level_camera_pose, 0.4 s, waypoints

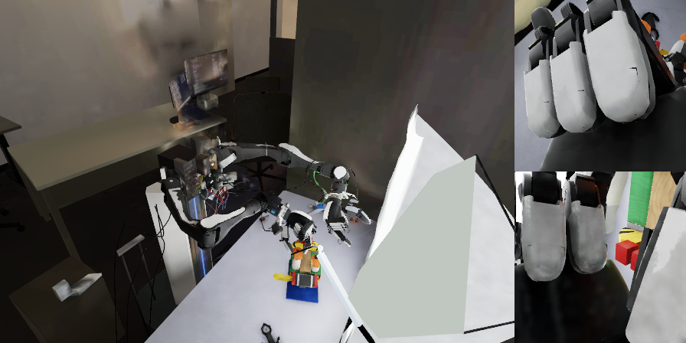R 152 841 799, -1 76 -65, -100 2 4, 32, tips 32 103 76, 35 45 80, 22 77 10, 38 76 -3, 52 74 -17. L 380 791 844, 72 51 -47, -69 51 -51, 90, tips 27 -127 77, 28 -10 81, 21 -71 12, 35 -70 -1, 51 -70 -13. Camera 1092, 0 53 85, 100 0 0
R538710450499576435400502504032t500500500i500500500m500500500r500500500l500500500 L595698461572551453431551449090t500500500i500500500m500500500r500500500l500500500

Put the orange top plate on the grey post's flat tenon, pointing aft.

R538711450498575434400501504000 L595698461572551453431551449094t500501500i500499500
